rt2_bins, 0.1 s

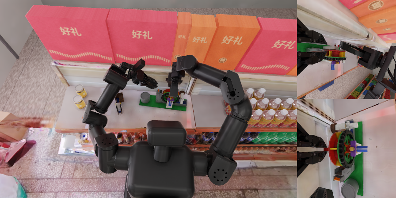R 528 -69 155, 32 -1 -95, 7 100 1, 9. L 508 44 175, 2 -82 -58, -100 -2 0, 19. Camera -167 46 1088, 53 3 -85, 8 -100 1

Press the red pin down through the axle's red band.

0 129 127 128 127 128 128 255 128 128 128 128 128 128 205
